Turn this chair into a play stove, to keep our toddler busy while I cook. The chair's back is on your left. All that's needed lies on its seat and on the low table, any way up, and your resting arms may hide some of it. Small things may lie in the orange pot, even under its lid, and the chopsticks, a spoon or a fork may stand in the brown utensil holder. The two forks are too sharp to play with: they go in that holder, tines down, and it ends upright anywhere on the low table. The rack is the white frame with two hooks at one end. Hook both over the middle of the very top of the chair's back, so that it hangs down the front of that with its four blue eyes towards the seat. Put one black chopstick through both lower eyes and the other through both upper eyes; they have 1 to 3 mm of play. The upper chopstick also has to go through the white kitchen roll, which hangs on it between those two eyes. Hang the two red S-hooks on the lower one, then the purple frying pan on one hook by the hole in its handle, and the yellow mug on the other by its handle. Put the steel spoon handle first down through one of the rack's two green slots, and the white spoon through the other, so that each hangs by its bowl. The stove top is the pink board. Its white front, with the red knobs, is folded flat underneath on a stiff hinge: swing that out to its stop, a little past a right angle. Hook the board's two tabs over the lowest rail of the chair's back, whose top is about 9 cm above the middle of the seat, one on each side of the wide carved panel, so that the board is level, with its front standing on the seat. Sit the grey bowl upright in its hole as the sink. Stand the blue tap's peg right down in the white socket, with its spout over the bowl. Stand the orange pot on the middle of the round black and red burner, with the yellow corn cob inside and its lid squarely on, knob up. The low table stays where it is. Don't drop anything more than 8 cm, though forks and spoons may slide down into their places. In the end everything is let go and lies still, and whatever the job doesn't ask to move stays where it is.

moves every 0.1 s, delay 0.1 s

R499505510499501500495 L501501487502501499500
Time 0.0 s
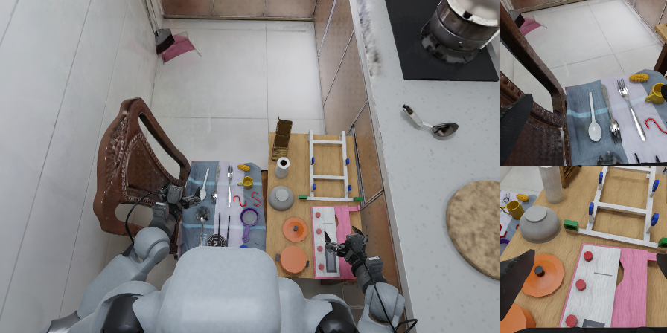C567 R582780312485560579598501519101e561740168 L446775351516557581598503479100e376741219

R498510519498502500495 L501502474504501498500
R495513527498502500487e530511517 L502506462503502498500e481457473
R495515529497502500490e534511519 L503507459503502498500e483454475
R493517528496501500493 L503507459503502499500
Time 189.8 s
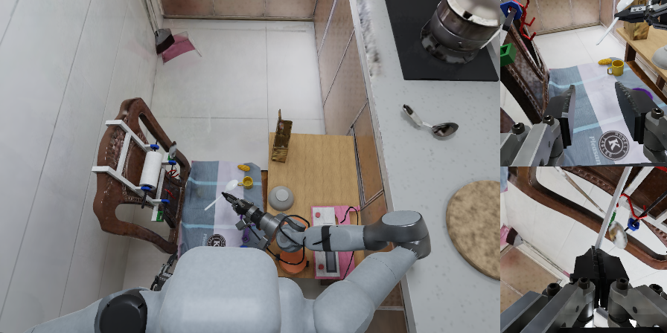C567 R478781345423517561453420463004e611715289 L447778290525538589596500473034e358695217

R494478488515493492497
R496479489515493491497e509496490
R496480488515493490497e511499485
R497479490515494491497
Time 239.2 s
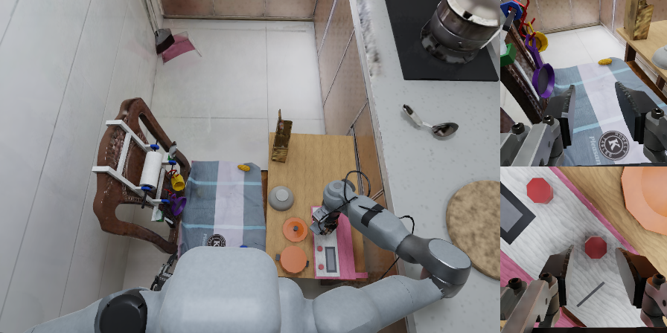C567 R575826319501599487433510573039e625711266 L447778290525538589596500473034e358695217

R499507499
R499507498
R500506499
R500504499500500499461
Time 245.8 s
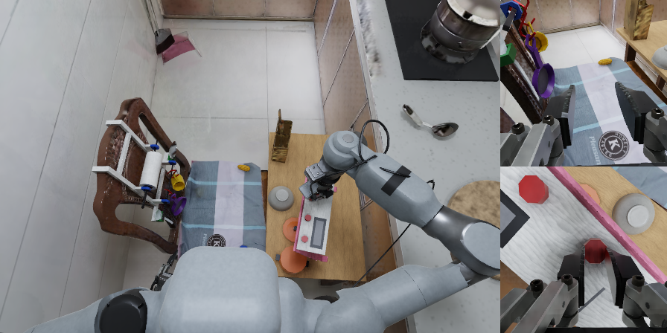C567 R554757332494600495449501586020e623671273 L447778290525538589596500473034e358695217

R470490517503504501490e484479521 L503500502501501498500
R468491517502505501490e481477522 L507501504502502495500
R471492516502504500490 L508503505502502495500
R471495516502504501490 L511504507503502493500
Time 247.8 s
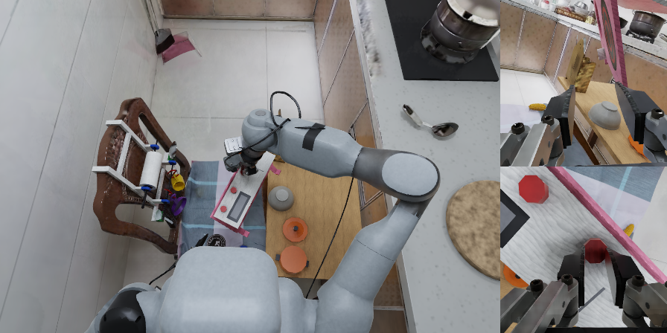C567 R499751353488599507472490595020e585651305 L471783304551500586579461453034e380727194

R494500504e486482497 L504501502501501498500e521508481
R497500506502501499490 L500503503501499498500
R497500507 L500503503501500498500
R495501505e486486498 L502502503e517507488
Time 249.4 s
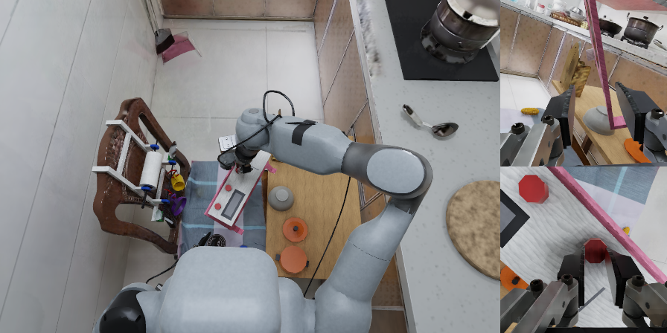C567 R495751354488599508473489596020e578643304 L473783306553496585577459450034e391731186

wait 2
L508499506498501497500
L515498512497501494500
L520493517498501493500e523519495
L520493517498501494500e528518491
L513493516498499495500
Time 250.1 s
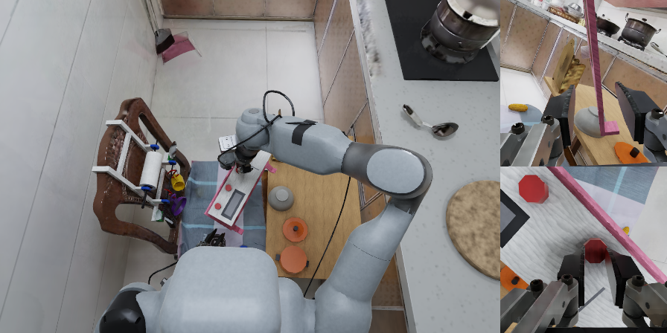C567 R495751354488599508473489596020e578643304 L479783310554496584572451451034e394736186

L510494515499500497500
L509495513
L507496511e517510497
L507497509e519508494
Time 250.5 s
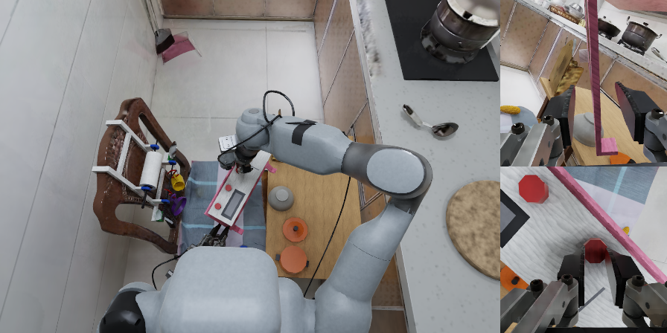C567 R495751354488599508473489596020e578643304 L483782315554496584571448452034e400740186

L502497506
L502498505
L504498506
L505497508
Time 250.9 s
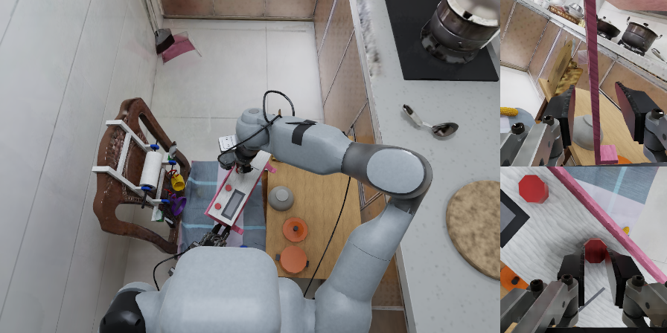C567 R495751354488599508473489596020e578643304 L484782317554496584571448452034e404742185

L505498508e511507500
L503498505e510505498
L500498503500499499466
L500499501500500500466
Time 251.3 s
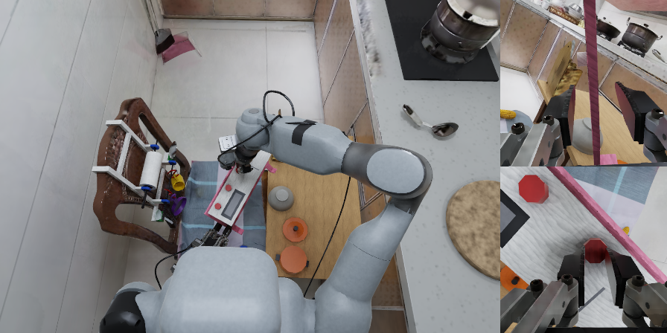C567 R495751354488599508473489596020e578643304 L486781319554496584571447452029e407744185

L501499501500500500476
L500499501501500500495
L500499500501500500495
L500499500500500500495
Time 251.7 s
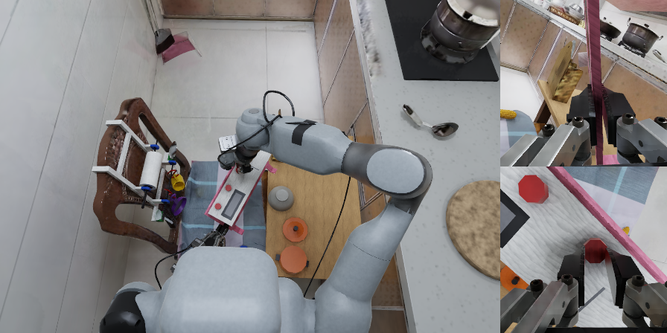C567 R495751354488599508473489596020e578643305 L486781320554496584571447452006e407744185

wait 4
L498501502502500503495
L495503504504499507495
L493504506506498510495
L492504506507498510495
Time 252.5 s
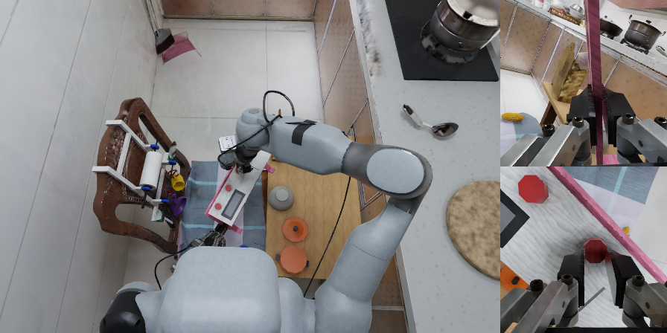C567 R495751354488599508473489596020e578643305 L484782320553496585574454452006e407744185

L490504507507498511495
L489504508508498513495
L487503509509498515495
L486503510509497516495
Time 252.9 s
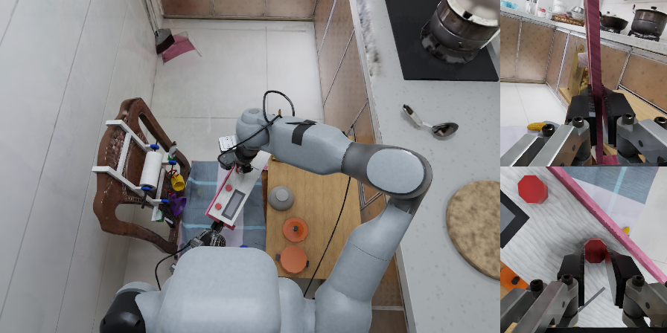C567 R495751354488599508473489596020e578643305 L480784323551497586582473450006e409745185

L485502510510497517495
L485501509510497516495
L491500506506499509495
L493499505505499508495
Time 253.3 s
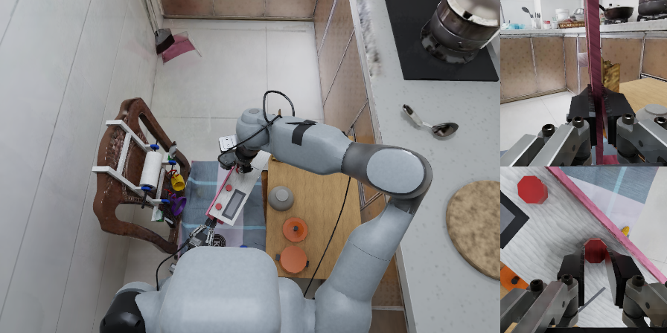C567 R495751355488599508473489596020e578643305 L474785327548497588588498452006e410746185

L491499505506499510495
L493499505505499508495
L494499504504499507495
L494498504504499507495e493499503
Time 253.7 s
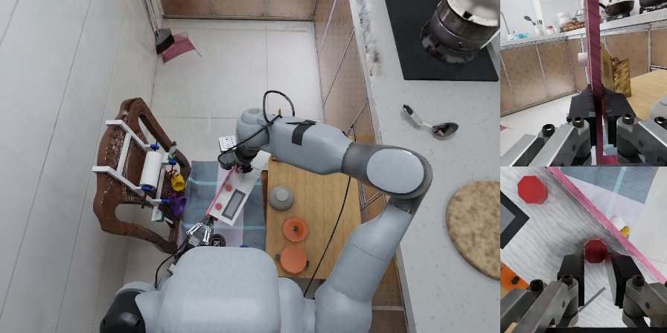C567 R495751355488599508473489596020e578643305 L471784328547497588588511454006e411746185

L494498503504499507495e490499504
L495498503504499507495
L495498503504499507495
L496499503503499505495
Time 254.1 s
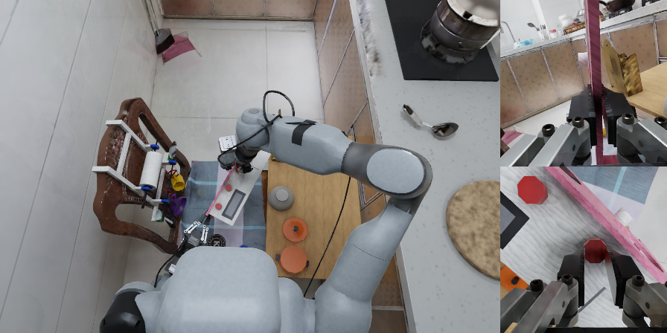C567 R495751355488599508473489596020e578643305 L468784330546497589587522456006e409746186

L498499502502500503495
Le494499503
Le494499503
hold
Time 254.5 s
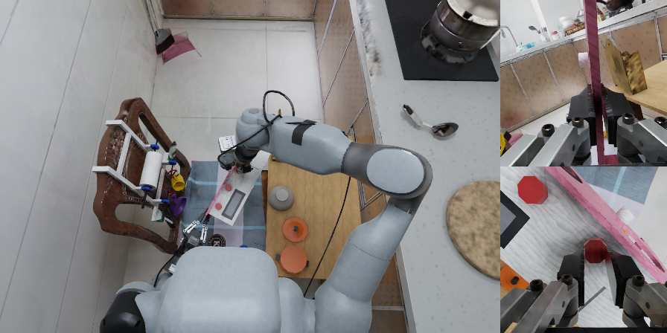C567 R495751355488599508473489596020e578643304 L467783330545497589586526457006e409746186

hold
hold
R500500500500501500521
R500500500500500500521
R500500500500500500518
